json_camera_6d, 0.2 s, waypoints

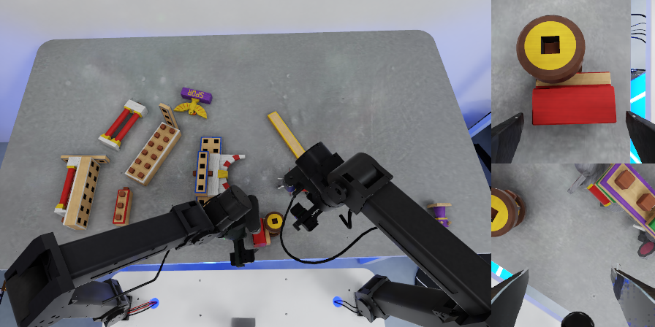R 162 97 719, -4 29 96, 76 -62 22, 65. L 16 173 783, 51 29 81, 11 91 -40, 84. Camera 847, 0 -41 -91
{"right": {"position": [0.162, 0.097, 0.719], "rotation": [-0.652, -0.731, 0.199, 0.757, -0.616, 0.218], "gripper": 0.065}, "left": {"position": [0.016, 0.173, 0.783], "rotation": [0.853, -0.294, -0.432, 0.110, 0.909, -0.401], "gripper": 0.084}}

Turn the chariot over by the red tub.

{"right": {"position": [0.162, 0.097, 0.718], "rotation": [-0.652, -0.731, 0.199, 0.757, -0.616, 0.218], "gripper": 0.066}, "left": {"position": [0.016, 0.173, 0.783], "rotation": [0.853, -0.294, -0.432, 0.110, 0.909, -0.401], "gripper": 0.081}}
